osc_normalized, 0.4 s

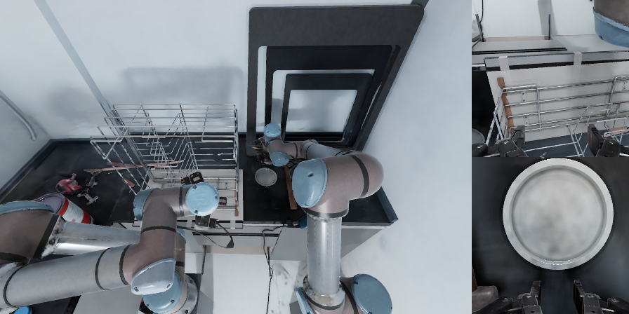R 656 -75 27, 16 -3 -99, 14 99 -1, 40. L 284 208 268, 47 14 -87, 0 99 17, 73. Camera -78 72 945, 65 3 -76, 3 -100 -2

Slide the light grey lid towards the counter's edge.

[0.004, 0.001, -0.016, 0.000, 0.000, 0.000, 0.09, -0.032, -0.010, -0.010, 0.013, 0.001, 0.000, -0.66]
